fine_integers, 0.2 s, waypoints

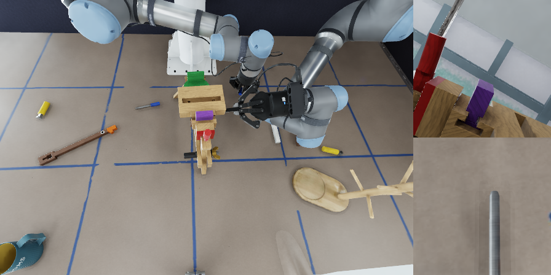R 272 233 54, -22 5 -97, 23 97 0, 15. L 532 108 283, 5 -99 -9, -86 -9 50, 0. Camera 807 5 703, -41 7 -91, 6 100 5
27163,23316,5367,-3407,-28978,-400,1462,53156,10777,28328,15189,-8258,8236,9

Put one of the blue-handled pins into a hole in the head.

27403,23100,5921,-3418,-28977,-372,0,53131,10754,28345,15177,-8267,8232,0
